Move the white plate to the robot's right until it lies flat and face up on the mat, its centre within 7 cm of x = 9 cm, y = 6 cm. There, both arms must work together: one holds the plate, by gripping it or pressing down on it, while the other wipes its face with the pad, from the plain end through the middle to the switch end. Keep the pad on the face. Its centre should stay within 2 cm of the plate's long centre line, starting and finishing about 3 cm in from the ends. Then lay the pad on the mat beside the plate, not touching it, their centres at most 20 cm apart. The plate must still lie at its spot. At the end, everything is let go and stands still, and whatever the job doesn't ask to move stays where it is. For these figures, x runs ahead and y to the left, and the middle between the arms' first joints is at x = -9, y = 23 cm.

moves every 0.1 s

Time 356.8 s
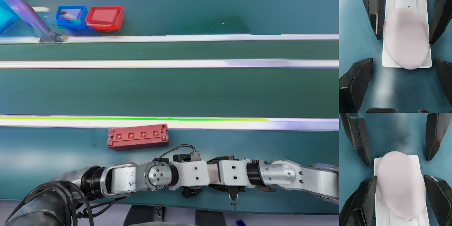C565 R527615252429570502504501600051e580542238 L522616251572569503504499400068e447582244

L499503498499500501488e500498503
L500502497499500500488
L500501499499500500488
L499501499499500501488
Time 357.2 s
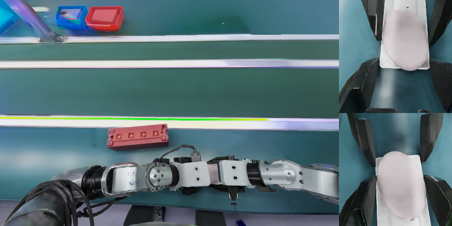C565 R527615252429570502504501600051e580542238 L523616251572569503504499400056e447582244

L499501499499500501488
L499501500500500501494
L499501500500500501494
L499501500500500501494
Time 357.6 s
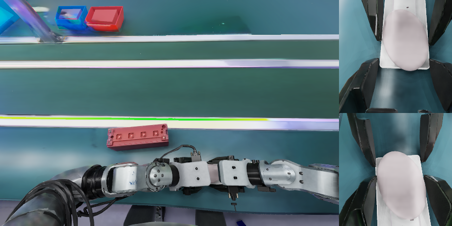C565 R527615252429570502504501600051e580542238 L523616251572569502504499400056e447582244

L499501500500500500504
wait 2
R500502498
R501503497
R504504498
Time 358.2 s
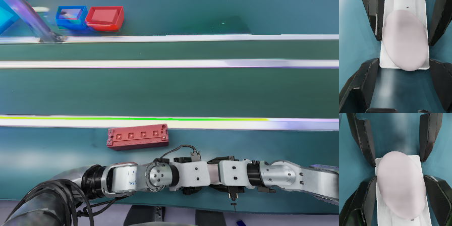C565 R527615252428570503506501600051e580542238 L523616251572569502504499400056e447582244

R507505498
R514505498
R520505499
R526505499500499497500
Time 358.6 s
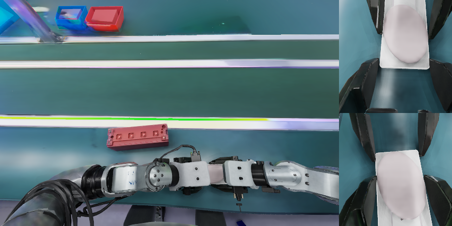C565 R530615252427568504506501600051e580542237 L523616251572569502504499400056e447582244

R529504499500499497500
R531504499500500497500
R531504500
R531505500
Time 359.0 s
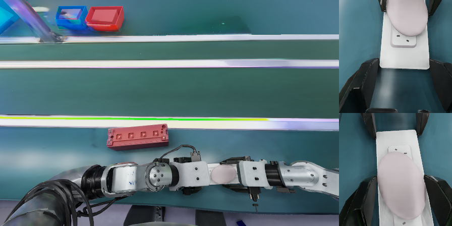C565 R538615252426568503505501600051e581542235 L523616251572569502504499400056e447582244

R531505500500500497500
R532505500500500496500
R532504501500500496500
R532504501499500497500
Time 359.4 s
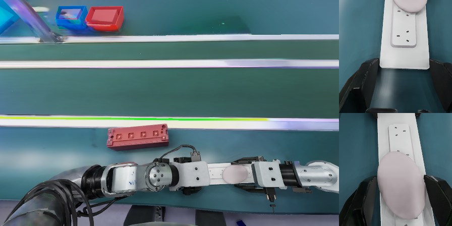C565 R546615251426568503504500600051e581543234 L523616251572569502504499400056e447582244

R532505501499501497500
R530505501500501497500
R528504501500501496500
R524504501500501496500
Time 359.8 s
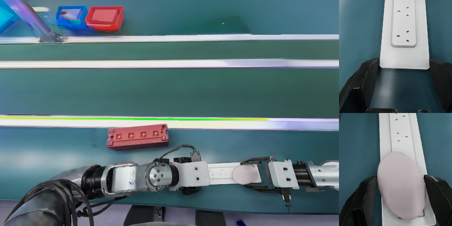C565 R553615251425566502503500600051e581546234 L523616251572569502504499400056e447582244

R521504502499502495500
R515504501499502496500
R512504501499502496500e501502495
R508504500499501496500
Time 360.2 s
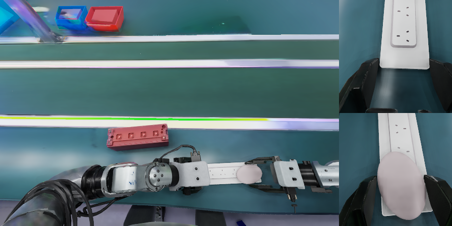C565 R555615251425567503504500600051e581547233 L523616251572569502504499400056e447582244

R508504501499501496500
R508504500499500496500
R508504500499501496500
R507504499499501496500
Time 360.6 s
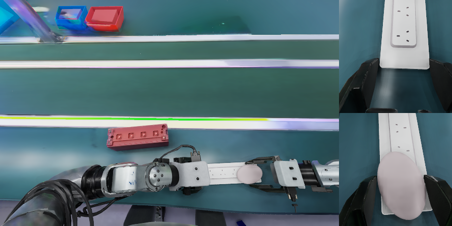C565 R556615251426567502503501600051e581548233 L523616251572569502504499400056e447582244

R507504499499501497500
R507504500499501497500
R507504500499501497500
R506504500499501497500
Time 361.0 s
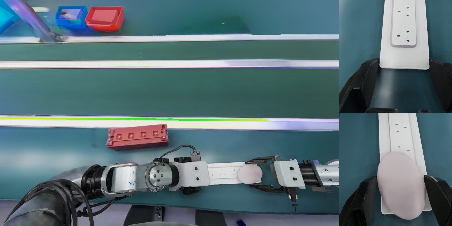C565 R556615251426567502503500600051e581547232 L523616251572569502504499400056e447582244

R506504500499501497500
R505496506499505497500
R504488513499510497500
R499489532499517498500
R490493546500520501500
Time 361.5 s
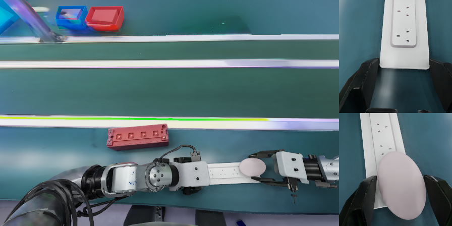C565 R557612258430570511516501599051e581543233 L523616251572569502504499400056e447582244

R491502547499517501500
R492505540499513501500
R494508529501507500500
R498509521501503500500
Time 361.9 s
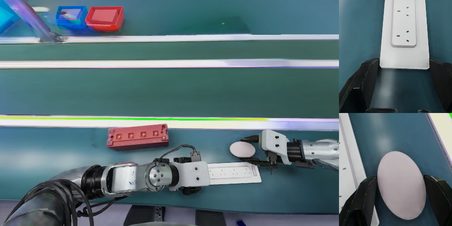C565 R554615270432571519530503595051e580545236 L523616251572569502504499400056e447582244

R499508513
R500505510
R501504505
R500503503
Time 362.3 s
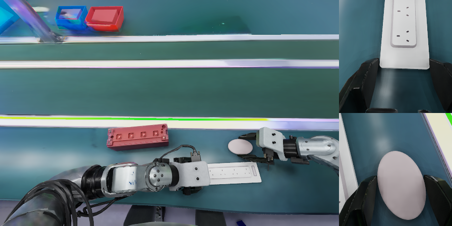C565 R554616272431569519528502596051e579548238 L523616251572569502504499400056e447582244

R500502503
R500502503
R500502503
R500502503
R500502503
R500502503
R500501503500502499518 L500500500500500500517
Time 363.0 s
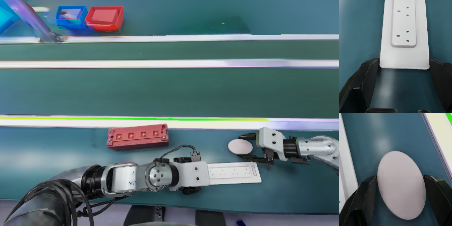C565 R554616272431569519529502596053e579548238 L523616251573569502504499400058e447582244

R500499503500502499518 L500499500500500500517
R499500502500501499512 L500499502501500501512
L500500503
R503489500 L497492503
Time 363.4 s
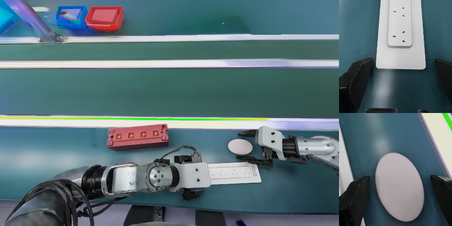C565 R554616272432570521531502595067e579546237 L523616250572569501503498400071e447582244

R505478499 L494483503
R508461497 L483468503
R509451496 L477454503501499497500
R510455495 L472452502502499496500
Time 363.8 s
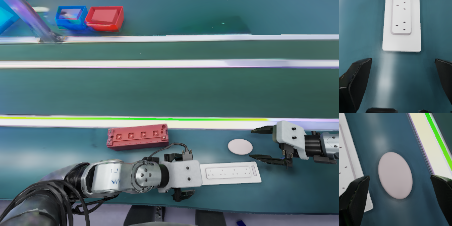C565 R559604271434572521532501595067e581538233 L515609250569572501504497400072e442577246

R507462496501499503500 L471456500502500495500
R502477499501498503500 L475465501503500496500e454416530
R500487503 L484471498498501494500
R497494504 L501480484492499491500e493429520
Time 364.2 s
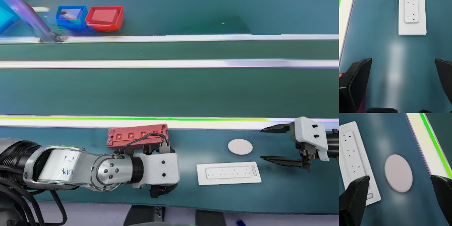C565 R561598270432571520531503595067e581533230 L504598254568573505503504400072e430554253

R498495505 L505491484493499493500e502464512
R498495504 L504497486494499496500
R498495504 L501501488494498498500
R498496504 L504495498
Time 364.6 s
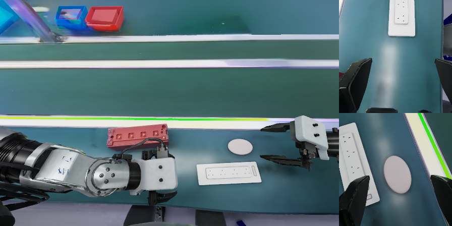C565 R561597270432571520531503595067e581533230 L504598250570572502504499400072e431545256

R499497503 L505494499501500497500e499504498
L505494499500500497500e498507496
L505493501502500497500e498506497
L503495501
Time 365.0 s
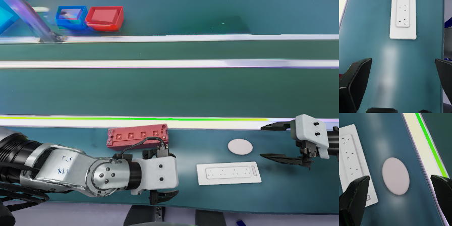C565 R560596271432570521530502595067e581533230 L505597251571570503505499400072e431545256

L502497498e499503498
L500499495e497507496
L500499496e496510494
L501498498e496509495
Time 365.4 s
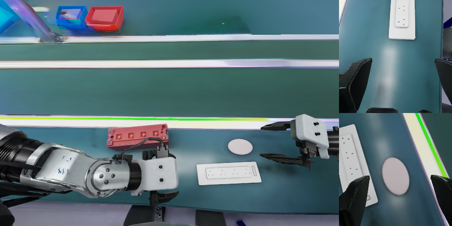C565 R560596271432570521530502595067e581533230 L504598250571570502505498400072e432544257

L501497499e496508495
L501497499e496508495
L501498498e496509495
L501498497e496509495
